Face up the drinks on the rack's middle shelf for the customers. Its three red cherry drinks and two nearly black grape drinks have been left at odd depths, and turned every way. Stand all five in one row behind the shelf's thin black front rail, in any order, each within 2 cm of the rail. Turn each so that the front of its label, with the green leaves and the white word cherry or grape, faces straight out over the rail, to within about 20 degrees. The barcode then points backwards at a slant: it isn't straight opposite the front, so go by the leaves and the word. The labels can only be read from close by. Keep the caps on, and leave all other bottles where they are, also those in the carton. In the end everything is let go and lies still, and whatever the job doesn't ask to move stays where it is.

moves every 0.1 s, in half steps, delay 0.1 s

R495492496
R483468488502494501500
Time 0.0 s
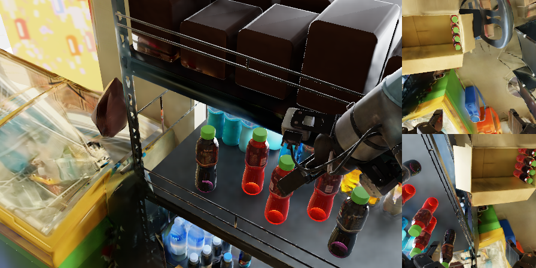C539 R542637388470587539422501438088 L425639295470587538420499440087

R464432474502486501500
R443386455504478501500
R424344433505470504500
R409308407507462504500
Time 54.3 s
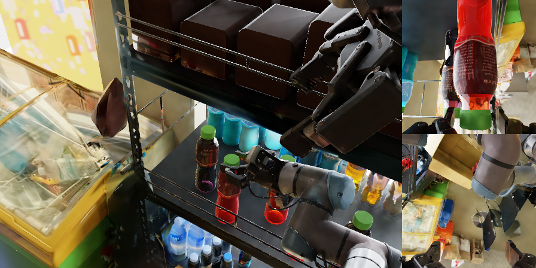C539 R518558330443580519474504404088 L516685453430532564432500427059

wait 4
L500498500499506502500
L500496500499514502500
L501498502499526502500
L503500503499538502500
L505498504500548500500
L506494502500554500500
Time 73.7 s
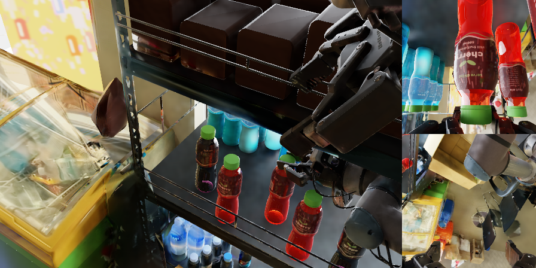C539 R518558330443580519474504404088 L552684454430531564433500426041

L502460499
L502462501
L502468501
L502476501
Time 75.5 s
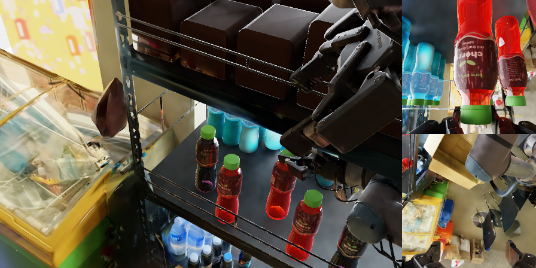C539 R518558330443580519474504404088 L552679454431531565432499427041

L496500493500526500490
L494498492500532500490
L492498491500538500490
L491498489500542500490
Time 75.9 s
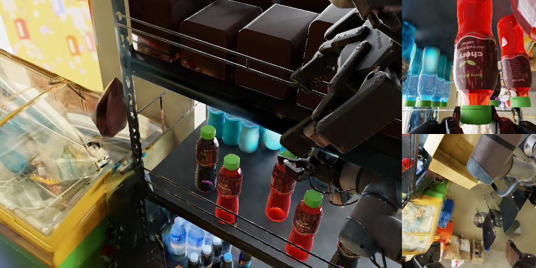C539 R518558330443580519474504404088 L552679453438532571425499434041

L491496489500548500490
L490496486499554502490
L490496484499558502490
L490496484499562502490
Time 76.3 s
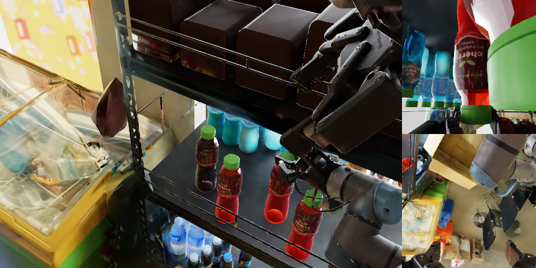C539 R518558330443580519474504404088 L551680452455533583412498453041

L493496483499564502490
L493494483499564502490
L493494481500564500490
L493494481500564500490
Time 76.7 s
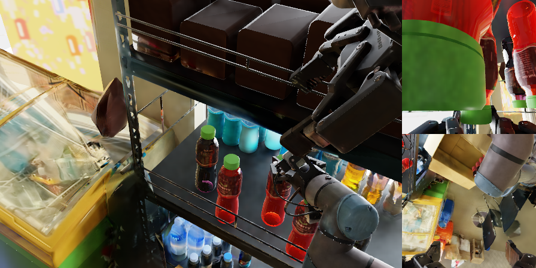C539 R518558330443580519474504404088 L550680450478533592403498477041

L494496479500564500490
L494496479500564500490
L492498477500566500490
L492500477500566500490
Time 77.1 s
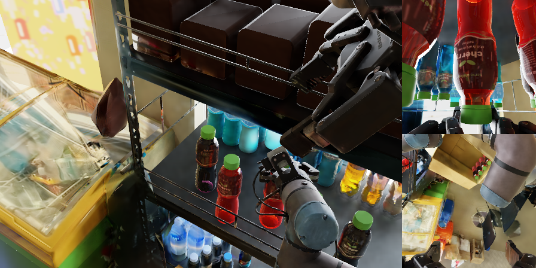C539 R518558330443580519474504404088 L549679448503533594400497504041

L492502477499566502490
L492504477499564502490
L491506476498564501490
L491506474498564499490
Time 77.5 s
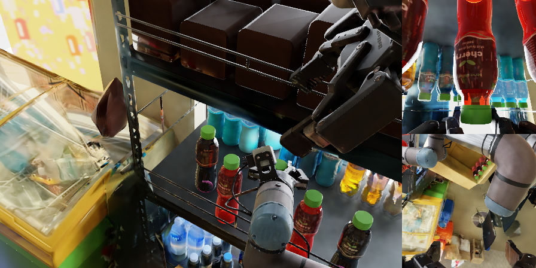C539 R518558330443580519474504404088 L548680446528534590405497531041

L491508474498564499490
L491508474498564499490
L491510474498566499490
L491516474498566501490
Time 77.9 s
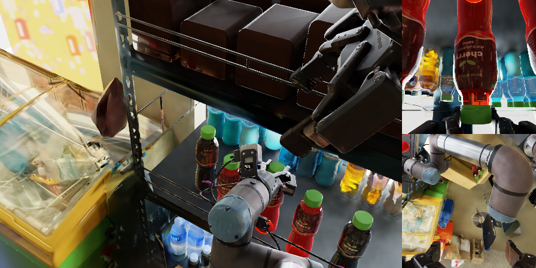C539 R518558330443580519474504404088 L547680443548534581415497552041

L489514474498566501490
L489514474496564501490
L488512478496556499490
L489510480496548499490
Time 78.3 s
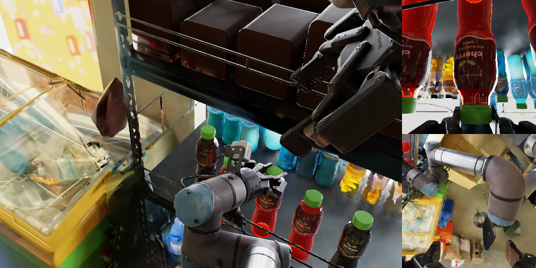C539 R518558330443580519474504404088 L546682440568535565432496573041

L491512487496534499490
L494514492498522499490
L497514495498512499490
L499514498498506499490
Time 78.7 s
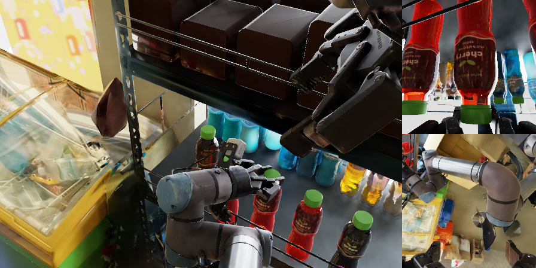C539 R518558330443580519474504404088 L545682438577535553445497583041

L500512500
L500512500
L500510500498500499519
L500508500498500499519
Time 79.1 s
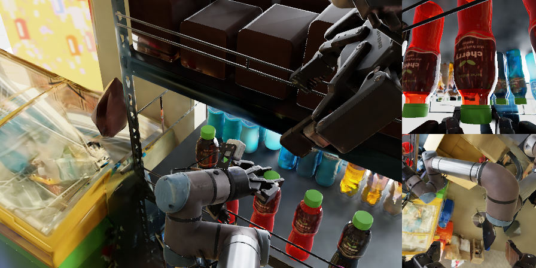C539 R518558330443580519474504404088 L545683438578535551446496584041

L500506500498500499519
L500506500498500499519
L500508500496500499509
L500508500
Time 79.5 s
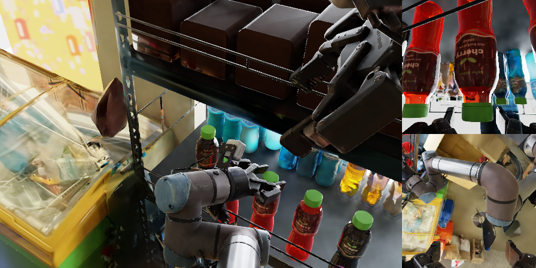C539 R518558330443580519474504404088 L545683438578535551446496584060

L500506500
hold
hold
hold
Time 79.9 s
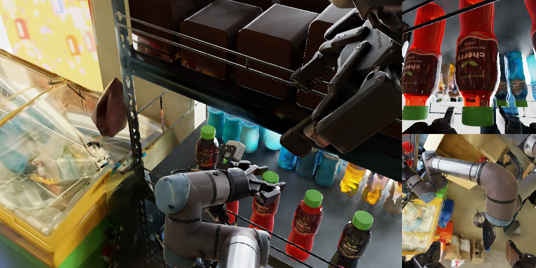C539 R518558330443580519474504404088 L545685438579536551446498584060

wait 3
L500496500
L498488499
L498480499
L493468496
L490456493
L488456492
L486460490
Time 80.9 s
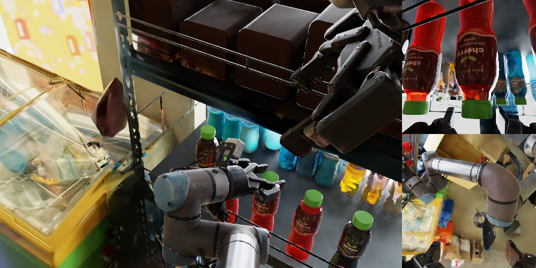C539 R518558330443580519474504404088 L545682438578536551446498584060

L490470491
L494480494
L495488494
L499492498
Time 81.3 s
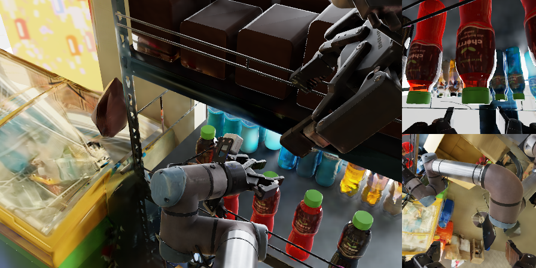C539 R518558330443580519474504404088 L543678437578536551446498584060

L499494498
L499496498
hold
hold
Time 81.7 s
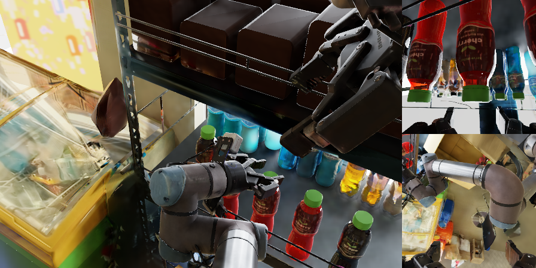C539 R518558330443580519474504404088 L543678437579535551446498584060

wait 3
L493500517500498500500
L468500555502490501500
L431498609502480501500
L390502663500468500500
L349500701500458500500
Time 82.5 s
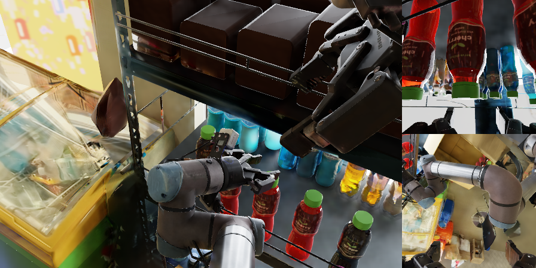C539 R518558330443580519474504404088 L540676442577535554444497582060

L371502663500464500500
L350502668500462500500
L344502655500462500500
L343504644501462498500
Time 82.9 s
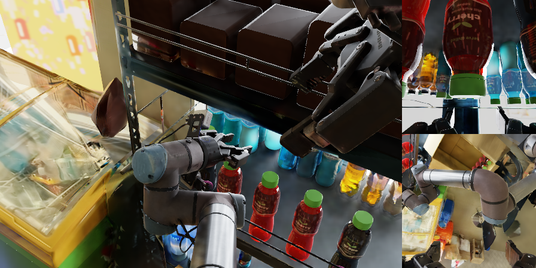C539 R518558330443580519474504404088 L523676463567535565431497573060

L364504617501468498500
L403506579501478498500
L440506546500486500500
L467508525500492500500
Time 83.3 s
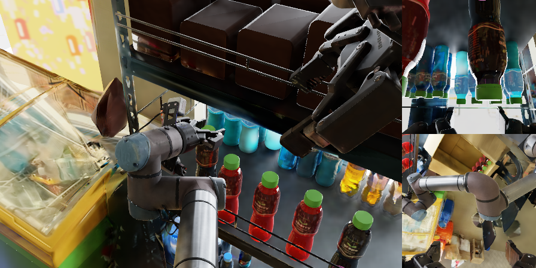C539 R518558330443580519474504404088 L507675478558534574422497563060

L486508512
L494508506
L497508503
L499506504
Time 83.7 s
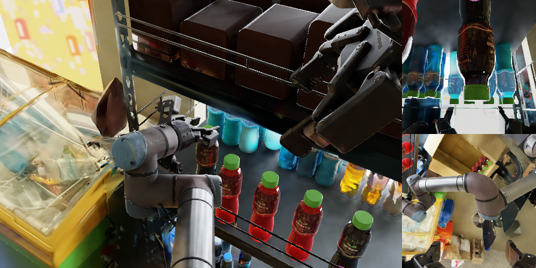C539 R518558330443580519474504404088 L504676480556534575421497561060

L499504502
hold
hold
hold
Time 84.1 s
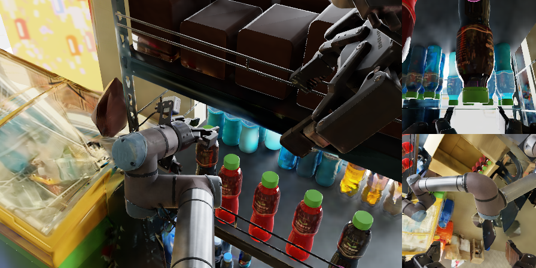C539 R518558330443580519474504404088 L504676480556534575421497561060

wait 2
L503504503500506500500
L506510506500510500500
L509518511498516499500
L512524514498520499500
L512528514498522499500
L510528514500522500500
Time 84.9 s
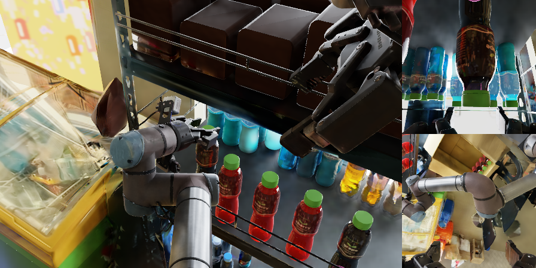C539 R518558330443580519474504404088 L505678481560535572424497565060

L509524511500520500500
L506524508500516500500
L505524506500514500500
L503520505499510502500
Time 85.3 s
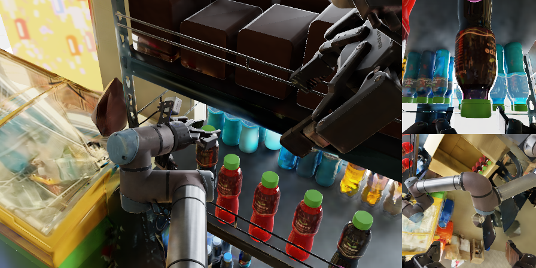C539 R518558330443580519474504404088 L506681483566534566430498571060

L501516502499508502500
L501512502
L500508500500502500468
L500506500500500500468
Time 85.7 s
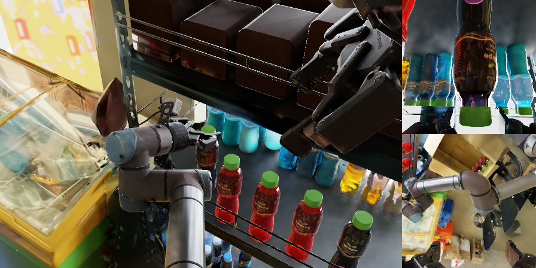C539 R518558330443580519474504404088 L507683483568535564432497574060

L500504500500500500468
hold
L500502500498500499484
L500502500498500499486
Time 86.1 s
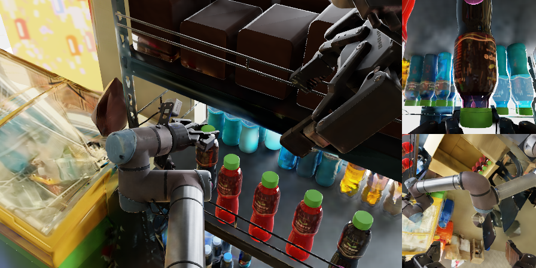C539 R518558330443580519474504404088 L507683483569535564433497574041

L500490500498500499486
L500478500498500499486
L500466500
L500454500
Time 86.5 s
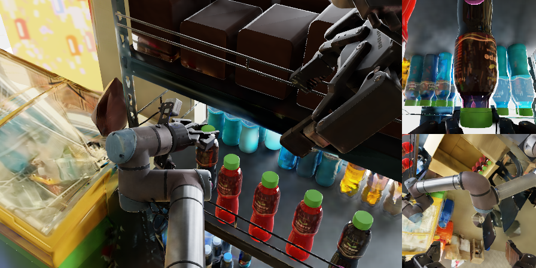C539 R518558330443580519474504404088 L507683483569535564433498574041

L501456498
L501456498
L501464498
L501472498
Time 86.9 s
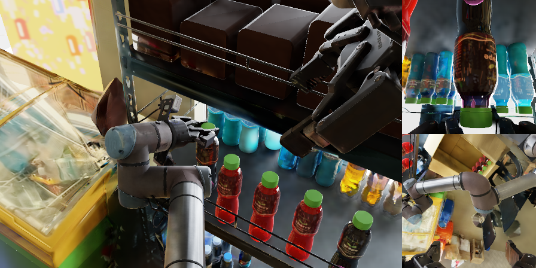C539 R518558330443580519474504404088 L507681483569536563433499574041

L500476500
L500478500
L500480500
L500486500
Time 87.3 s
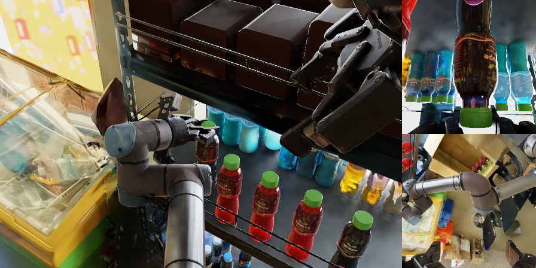C539 R518558330443580519474504404088 L507679483569536563433498574041

L501492498
hold
hold
L500504500
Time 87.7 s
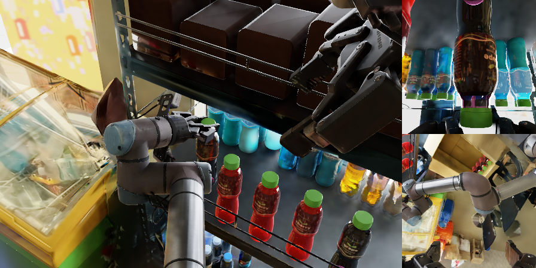C539 R518558330443580519474504404088 L507677483569535564433498574041

L500508500
L500506500
L500506500
L500506500
L500504500
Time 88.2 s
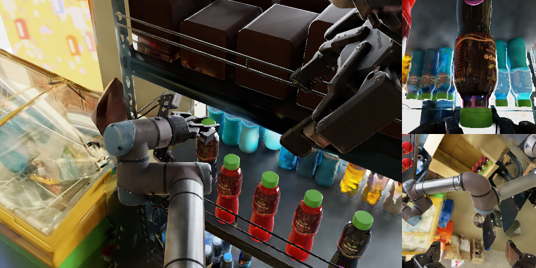C539 R518558330443580519474504404088 L507677483569535564433498574041

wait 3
L498500499500492500490
L495500496502486501490
L488498490502470501490
L484490485502458499490
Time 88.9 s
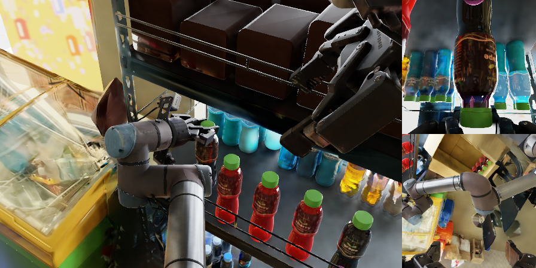C539 R518558330443580519474504404088 L506679483566535566430498571041

L479492479502448499490
L476492476502440499490
L475490473502438499490
L473490471502436499490
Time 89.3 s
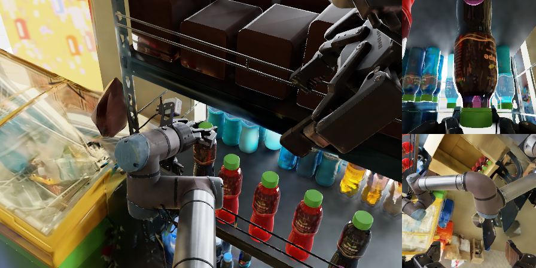C539 R518558330443580519474504404088 L504679481550535579416497554041

L471490470502436499490
L471490470502436499490
L471496470502434499490
L470502468504434499490
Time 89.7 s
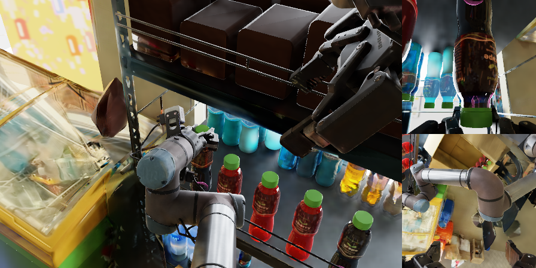C539 R518558330443580519474504404088 L500679478527535590405497530041

L470506468504434499490
L470508468504436499490
L470510468502436499490
L472510468502436499490
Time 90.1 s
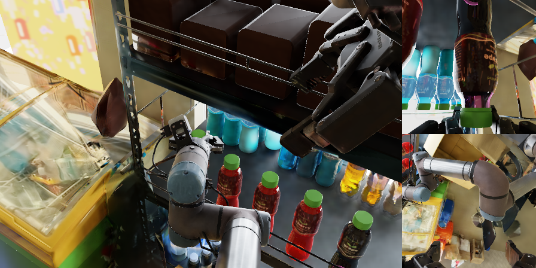C539 R518558330443580519474504404088 L497680475505534594400497506041

L478506475502450499490
L482504478502458499490
L485502481502464499490
L490504486502476499490
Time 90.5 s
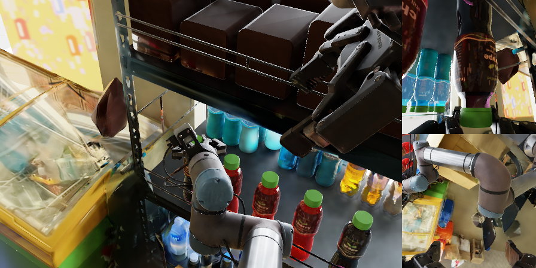C539 R518558330443580519474504404088 L494682472484533593401498484041

L493506489502484501490
L497506495500490500490
L499508498
L501508498
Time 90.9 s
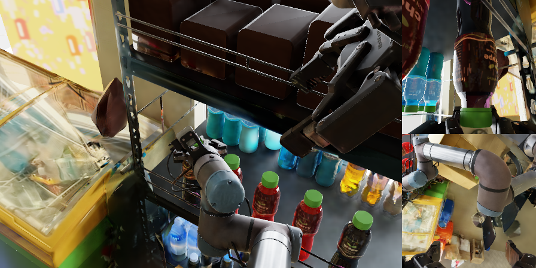C539 R518558330443580519474504404088 L493682470476532592403498476041

L500510500
L500508500500500500518
L500508500500500500518
L502506501500500500518
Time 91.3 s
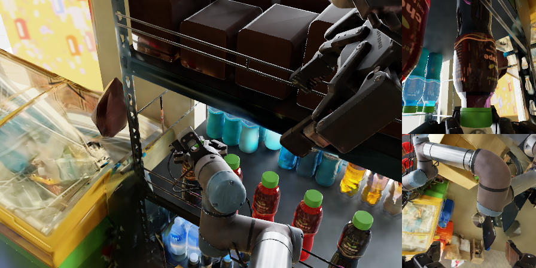C539 R518558330443580519474504404088 L493683470475532591403498475041

L502504501500500500518
L502506501500500500508
L500506500
hold
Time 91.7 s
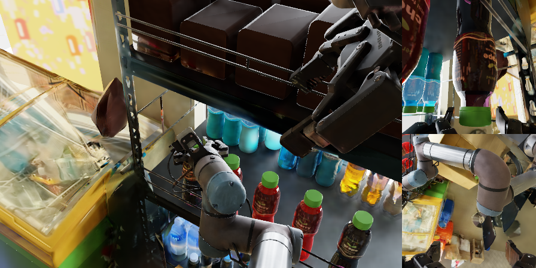C539 R518558330443580519474504404088 L493683470476532591403498475059

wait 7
L501488498500502500500
L502478499500504500500
L504466493500512500500
L505452489500518500500
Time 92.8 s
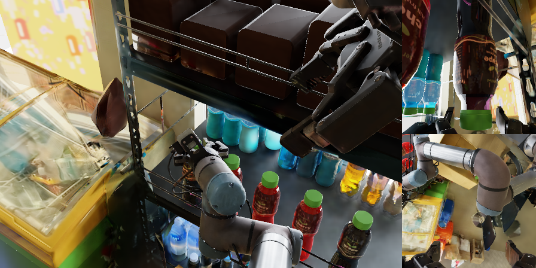C539 R518558330443580519474504404088 L493683470476532592403498475059

L507452485500524500500
L507454483499526502500
L506464487500520500500
L503472490500514500500
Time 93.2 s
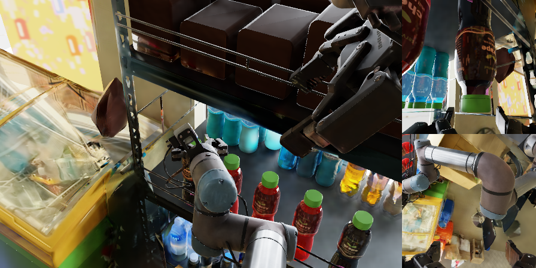C539 R518558330443580519474504404088 L494679469484533593401498484059

L502482494500508500500
L501486498
L501490498
L500492500
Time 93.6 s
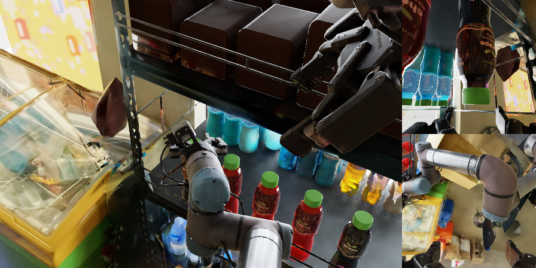C539 R518558330443580519474504404088 L494677468488533594401498488059

L500494500
L500496500
hold
hold
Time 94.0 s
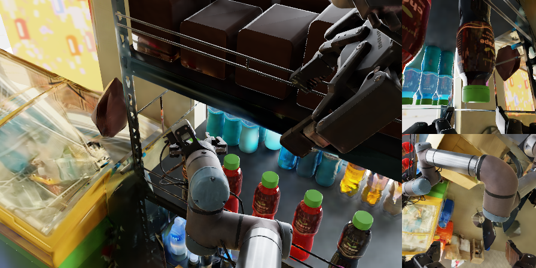C539 R518558330443580519474504404088 L494676468489533594401498489059

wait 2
L502500494500502500500
L508500475500510500500
L516502446498520501500
L526504410496534501500
L536504369493546502500
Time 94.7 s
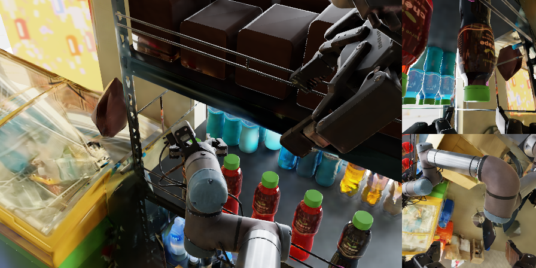C539 R518558330443580519474504404088 L495676465492533594400498492059

L547504326494558500500
L555504287496566501500
L560502255498570501500
L548502301500554500500
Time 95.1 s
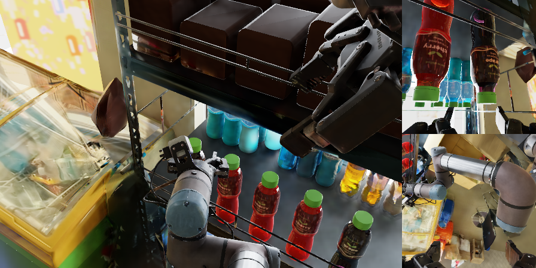C539 R518558330443580519474504404088 L500676447512536593401497514059

L548500289500554500500
L547500284502552499500
L546500280502552499500
L543500291502546499500
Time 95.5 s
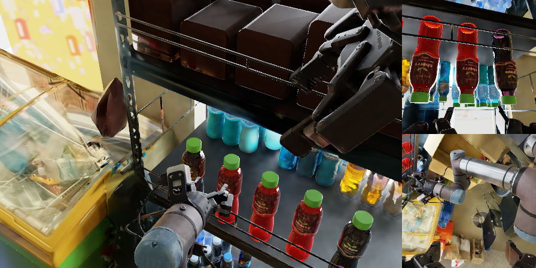C539 R518558330443580519474504404088 L507676418536536586408497540059

L533500332502536499500
L522500386502524499500
L513500431501514498500
L507502464500508500500
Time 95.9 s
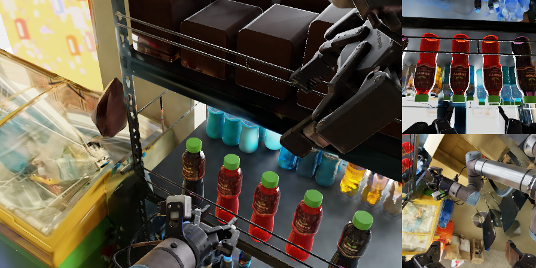C539 R518558330443580519474504404088 L511676399548534580415497552059

L503502482
L502502492
L501502496
hold
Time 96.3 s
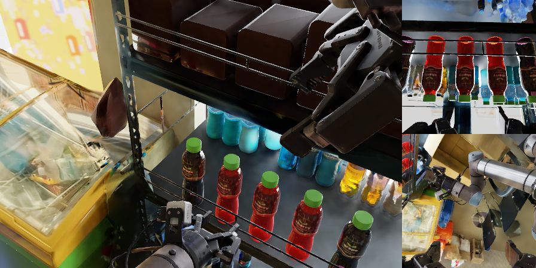C539 R518558330443580519474504404088 L511676397550534580416497554059

hold
hold
hold
hold
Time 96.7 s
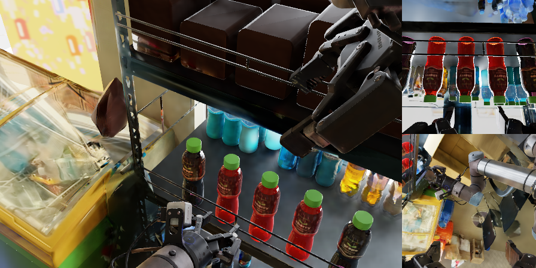C539 R518558330443580519474504404088 L511676397550535579416497554059

hold
hold
hold
hold
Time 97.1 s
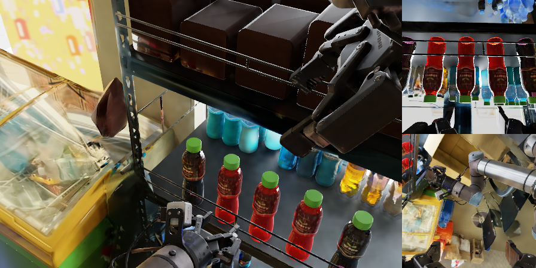C539 R518558330443580519474504404088 L511676397550535579416497554059

hold
hold
hold
hold
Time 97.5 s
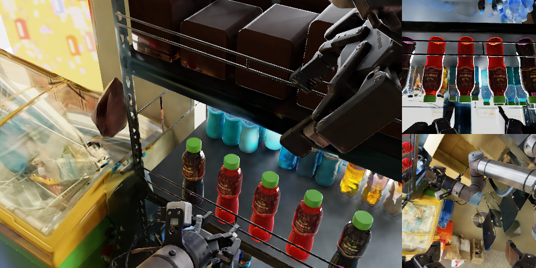C539 R518558330443580519474504404088 L511676397550535580416497554059

done
